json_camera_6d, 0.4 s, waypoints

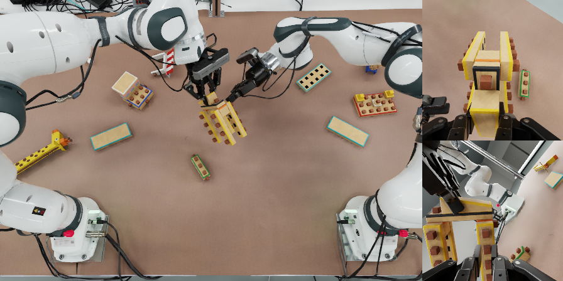R 73 -151 978, -71 67 -23, -37 -7 93, 17. L -5 -137 884, 26 70 66, -77 57 -30, 32. Camera 1038, -1 -35 -94
{"right": {"position": [0.073, -0.151, 0.978], "rotation": [-0.606, -0.738, -0.297, -0.365, -0.073, 0.928], "gripper": 0.017}, "left": {"position": [-0.005, -0.137, 0.884], "rotation": [0.585, 0.429, -0.688, -0.767, 0.567, -0.299], "gripper": 0.032}}

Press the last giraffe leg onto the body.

{"right": {"position": [0.064, -0.149, 0.973], "rotation": [-0.478, -0.831, -0.286, -0.414, -0.074, 0.907], "gripper": 0.000}, "left": {"position": [-0.005, -0.137, 0.884], "rotation": [0.584, 0.431, -0.688, -0.769, 0.566, -0.299], "gripper": 0.000}}
